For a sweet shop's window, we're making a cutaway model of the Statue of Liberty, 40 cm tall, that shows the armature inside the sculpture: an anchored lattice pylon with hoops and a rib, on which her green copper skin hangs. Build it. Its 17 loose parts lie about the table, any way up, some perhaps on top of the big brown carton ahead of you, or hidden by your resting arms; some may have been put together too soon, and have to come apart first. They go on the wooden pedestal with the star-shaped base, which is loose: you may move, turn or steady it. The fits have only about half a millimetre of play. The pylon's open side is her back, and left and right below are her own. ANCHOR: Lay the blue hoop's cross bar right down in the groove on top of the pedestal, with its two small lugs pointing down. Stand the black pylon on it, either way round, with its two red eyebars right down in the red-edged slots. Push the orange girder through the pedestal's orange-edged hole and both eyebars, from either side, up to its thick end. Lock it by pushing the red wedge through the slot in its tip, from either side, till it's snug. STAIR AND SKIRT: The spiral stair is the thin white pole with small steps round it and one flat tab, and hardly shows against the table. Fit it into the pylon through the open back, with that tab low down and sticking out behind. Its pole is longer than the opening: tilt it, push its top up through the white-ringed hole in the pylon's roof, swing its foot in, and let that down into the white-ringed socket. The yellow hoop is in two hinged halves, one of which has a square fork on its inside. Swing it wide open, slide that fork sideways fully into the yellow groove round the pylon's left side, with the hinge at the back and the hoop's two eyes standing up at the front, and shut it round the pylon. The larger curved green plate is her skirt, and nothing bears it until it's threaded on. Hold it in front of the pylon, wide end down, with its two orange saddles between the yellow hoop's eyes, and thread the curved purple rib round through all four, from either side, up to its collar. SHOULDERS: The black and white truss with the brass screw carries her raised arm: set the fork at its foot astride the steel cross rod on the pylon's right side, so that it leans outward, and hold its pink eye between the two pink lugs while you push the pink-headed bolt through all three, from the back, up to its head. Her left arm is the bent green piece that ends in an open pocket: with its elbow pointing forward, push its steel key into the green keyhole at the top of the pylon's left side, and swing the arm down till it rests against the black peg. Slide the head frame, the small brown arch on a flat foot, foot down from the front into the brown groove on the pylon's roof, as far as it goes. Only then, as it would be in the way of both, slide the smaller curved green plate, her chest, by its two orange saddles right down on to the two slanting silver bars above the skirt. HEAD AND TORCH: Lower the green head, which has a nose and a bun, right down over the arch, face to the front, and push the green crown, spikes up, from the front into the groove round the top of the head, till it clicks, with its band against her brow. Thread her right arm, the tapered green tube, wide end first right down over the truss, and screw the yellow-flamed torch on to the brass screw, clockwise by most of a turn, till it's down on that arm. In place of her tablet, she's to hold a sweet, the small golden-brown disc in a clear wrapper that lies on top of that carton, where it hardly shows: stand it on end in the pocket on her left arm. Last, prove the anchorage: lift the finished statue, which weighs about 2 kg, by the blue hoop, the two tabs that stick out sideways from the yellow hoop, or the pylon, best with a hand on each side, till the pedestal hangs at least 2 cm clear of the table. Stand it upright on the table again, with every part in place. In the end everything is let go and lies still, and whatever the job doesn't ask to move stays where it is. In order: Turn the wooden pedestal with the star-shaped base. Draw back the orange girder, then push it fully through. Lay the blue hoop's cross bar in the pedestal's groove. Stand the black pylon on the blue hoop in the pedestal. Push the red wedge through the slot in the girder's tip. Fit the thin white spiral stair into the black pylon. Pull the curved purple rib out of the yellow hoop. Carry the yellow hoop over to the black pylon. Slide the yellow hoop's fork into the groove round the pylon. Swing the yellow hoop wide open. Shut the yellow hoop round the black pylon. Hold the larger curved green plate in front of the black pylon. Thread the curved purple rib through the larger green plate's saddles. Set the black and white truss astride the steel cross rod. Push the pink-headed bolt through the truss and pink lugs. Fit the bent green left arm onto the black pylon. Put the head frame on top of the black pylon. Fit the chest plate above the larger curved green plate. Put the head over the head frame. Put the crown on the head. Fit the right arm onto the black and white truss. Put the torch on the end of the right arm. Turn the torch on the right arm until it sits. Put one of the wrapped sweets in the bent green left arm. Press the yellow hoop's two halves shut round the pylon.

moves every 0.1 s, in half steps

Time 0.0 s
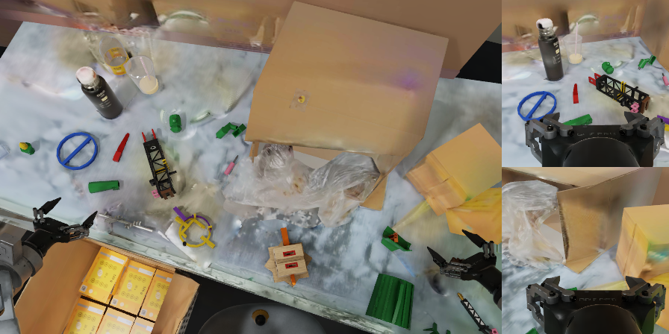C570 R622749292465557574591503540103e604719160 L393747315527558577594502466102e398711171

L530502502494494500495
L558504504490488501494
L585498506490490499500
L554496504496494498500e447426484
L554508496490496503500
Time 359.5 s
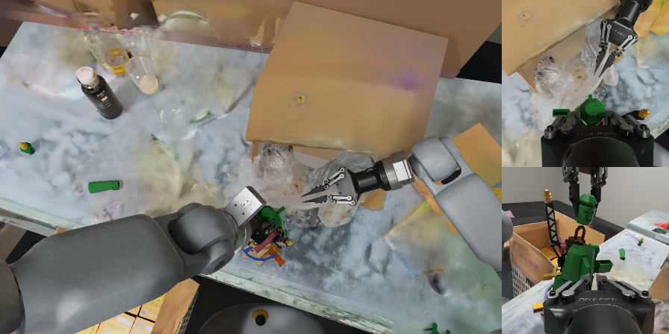C570 R532728310410540483473478594011e641694244 L511712297537587532566500425036e422585241

L498512496
L498506498
hold
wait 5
L498502500500498500490
L498504500
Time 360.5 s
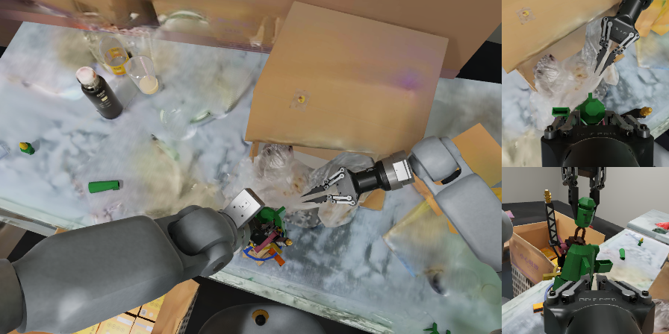C570 R532728310410540483473478594011e641694244 L511713297537587533566500425036e422586242

L500504500
L500504500
L500504500
L500504500
L500506500
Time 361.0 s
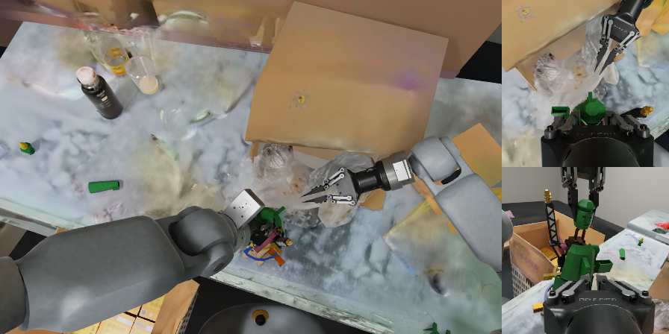C570 R532728310410540483473478594011e641694244 L511714297537587532566500425036e422586243

L500506500e493508509
L500504500e491508509
L502502498
L502502498
L502504498
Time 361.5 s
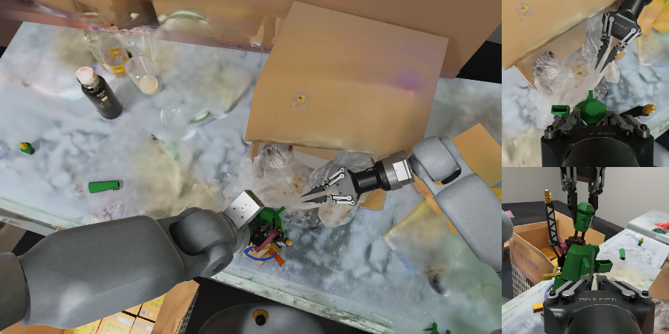C570 R532728310410540483473478594011e641694244 L510716297536587532567500425036e422587245

L502504500
hold
L500504500
L500504500
L500510500
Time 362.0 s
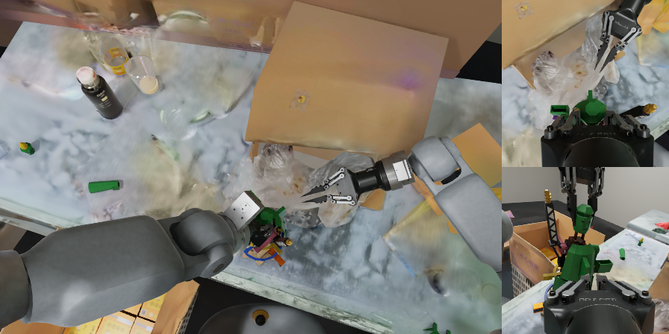C570 R532728310410540483473478594011e641694244 L511717297537587533566500425036e422588246

L500512500
L500510498
L500510500
L500514500e495510514
L500510500e493510513
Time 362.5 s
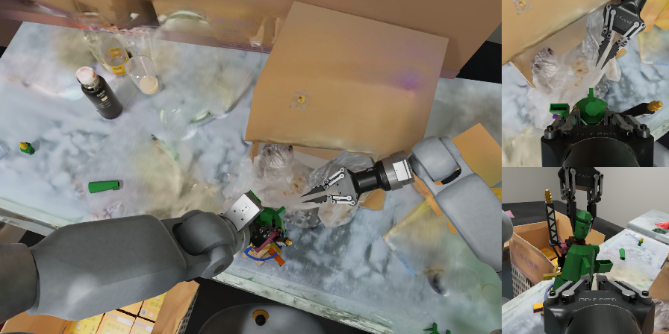C570 R532728310410540483473478594011e641694244 L510720297536587532567500425036e422589249

L502508498
L502510500
L502508500
L500506500
L500504500
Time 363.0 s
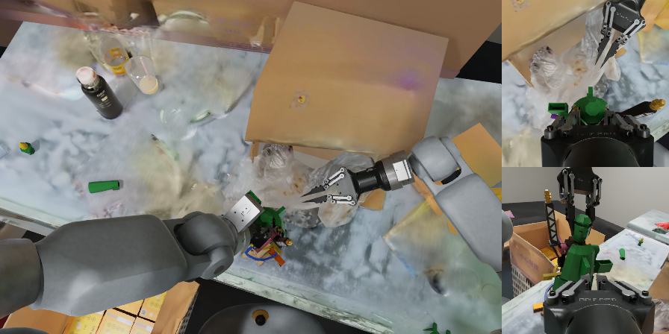C570 R532728310410540483473478594011e641694244 L511722297537587533566500425036e422590251

L500504500
L498506498
L500500500
hold
L500498498
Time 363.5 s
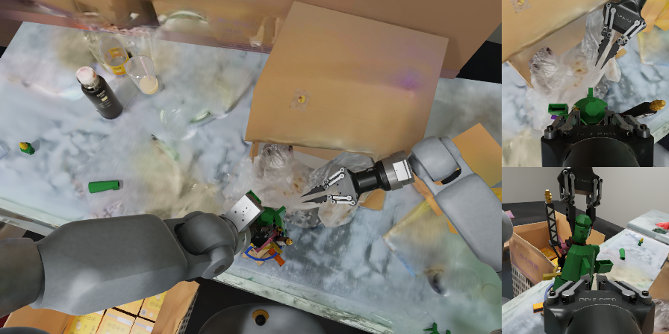C570 R532728310410540483473478594011e641694244 L511722297537587533567500425036e422590251

hold
hold
hold
L500500500500500500514
L500500500502500500509
L500500500502500500507
